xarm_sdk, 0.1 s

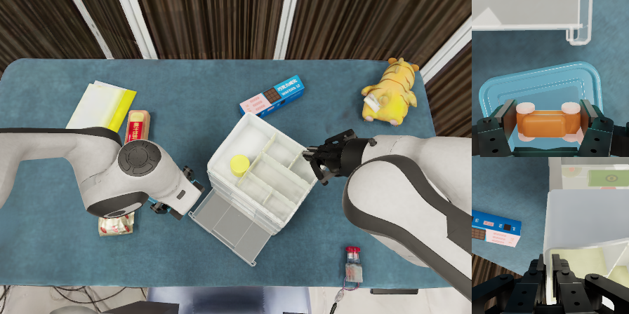R 435 -156 242, 35 53 -78, -84 54 0, 5. L 372 158 28, 3 -3 -100, -83 56 -4, 53. Camera 192 -17 845, 35 3 -94, 7 -100 -1
right.set_servo_cartesian([434.7, -155.7, 242.0, -179.8, 39.2, -122.9])
right.set_gripper_position(50)
left.set_servo_cartesian([372.0, 157.6, 27.8, -177.7, -0.2, -123.8])
left.set_gripper_position(527)

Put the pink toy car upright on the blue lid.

right.set_servo_cartesian([434.9, -155.9, 242.0, -179.9, 39.2, -123.0])
right.set_gripper_position(0)
left.set_servo_cartesian([378.9, 145.9, 29.0, -175.1, 0.1, -123.3])
left.set_gripper_position(128)
